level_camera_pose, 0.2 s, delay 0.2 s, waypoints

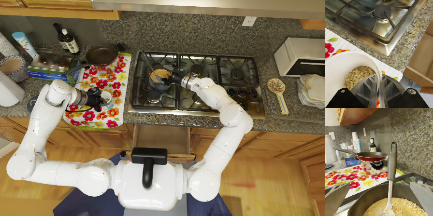R 0 910 719, -85 13 51, 52 8 85, 86. L -302 951 518, 50 82 29, 51 0 -86, 3. Camera 1087, 1 89 46, 100 -1 0
R500728430415513551552508585086 L424738379550582529551500414003

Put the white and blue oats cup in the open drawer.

R519723415415513551553508585075 L447738369556582514524500403000
